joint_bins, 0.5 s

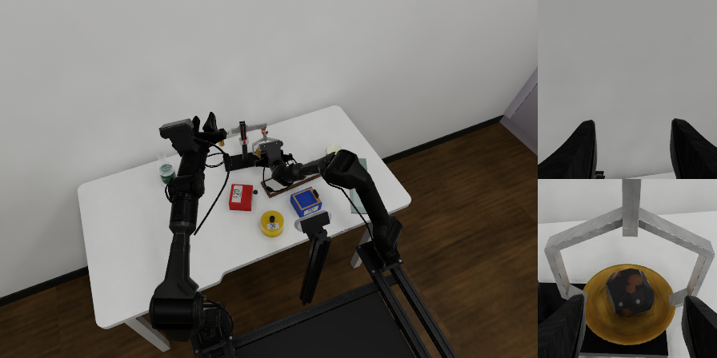R joints 36 127 -75 73 -40 -47, 512 -117 91, 87 -15 -47, -16 -99 0, 50. L joints -22 68 -78 -15 13 -7, 356 134 523, 89 -47 0, -43 -82 38, 39. Camera -316 243 1181, 53 -23 -81, -40 -92 0

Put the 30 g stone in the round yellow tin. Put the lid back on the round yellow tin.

128 128 128 128 128 128 133 147 120 125 186 168 55 107
